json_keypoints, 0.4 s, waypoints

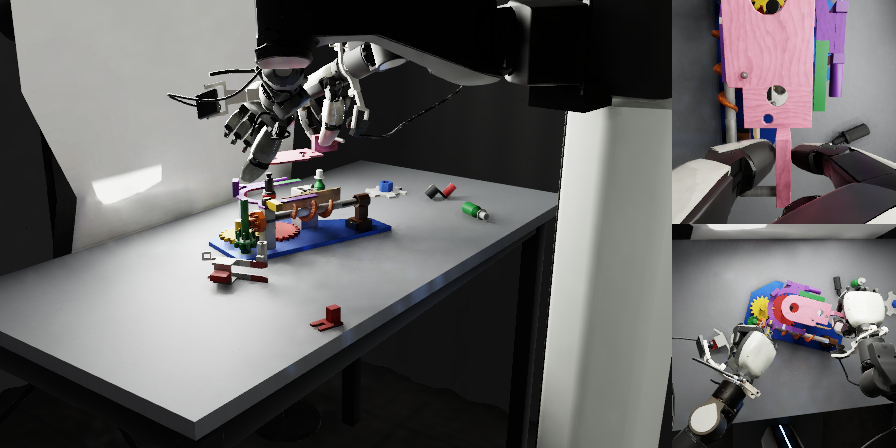R 501 -50 178, 6 18 -98, 98 -21 2, 10, tips -14 -89 77, -13 -53 82, -23 -74 14, -41 -74 7, -58 -73 -5. L 421 207 176, 22 14 -97, 71 -70 6, 27, tips 13 -98 78, 13 -46 78, 18 -72 14, 35 -73 4, 53 -71 -3. Camera -527 1046 492, 64 -71 -31, -74 -67 0
{"right": {"points": [494.7, -71.4, 296.0, 486.6, -46.5, 177.9, 516.1, -52.9, 178.4], "thumb": [-13.6, -89.4, 77.5], "index": [-13.0, -53.5, 82.0], "middle": [-23.1, -74.3, 14.4], "ring": [-40.8, -74.2, 7.4], "little": [-58.0, -72.7, -4.9]}, "left": {"points": [395.5, 190.4, 291.9, 438.0, 190.6, 177.2, 404.7, 223.4, 174.5], "thumb": [12.7, -98.1, 78.0], "index": [13.2, -45.7, 77.5], "middle": [18.3, -72.4, 14.1], "ring": [35.2, -72.8, 4.2], "little": [52.6, -71.4, -3.1]}}

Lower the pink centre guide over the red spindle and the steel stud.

{"right": {"points": [498.5, -64.4, 283.3, 493.7, -43.0, 164.9, 513.2, -47.4, 165.0], "thumb": [-13.6, -89.5, 77.5], "index": [-13.0, -53.4, 82.0]}, "left": {"points": [418.1, 216.5, 304.5, 453.2, 215.9, 186.5, 404.8, 241.9, 184.8], "thumb": [12.6, -98.8, 78.2], "index": [13.2, -45.4, 77.6]}}
